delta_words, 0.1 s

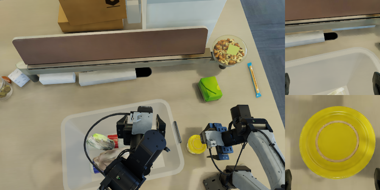R 269 870 149, -54 84 -7, -11 1 99, 97. L -2 647 196, 3 50 87, 100 0 -3, 98. Camera 951, 0 92 39, 100 0 0

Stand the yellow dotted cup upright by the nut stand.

R left 16 down 9 near 2 tipnear 1 cw 1 open 1 L open 1
